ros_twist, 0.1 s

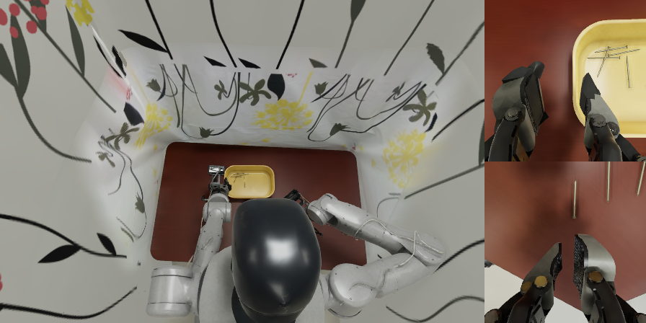R 273 -231 119, 7 8 -99, 66 -75 -1, 10. L 434 141 135, 74 2 -68, 0 -100 -3, 31. Camera 63 53 1332, 36 -1 -93, 0 -100 1

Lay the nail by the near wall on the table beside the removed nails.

right_twist: {linear: {x: 0.002, y: -0.008, z: 0.003}, angular: {x: 0.00, y: 0.00, z: 0.00}}
right_gripper: {position: 0.009}
left_twist: {linear: {x: 0.000, y: 0.000, z: 0.000}, angular: {x: 0.00, y: 0.00, z: 0.00}}
left_gripper: {position: 0.030}
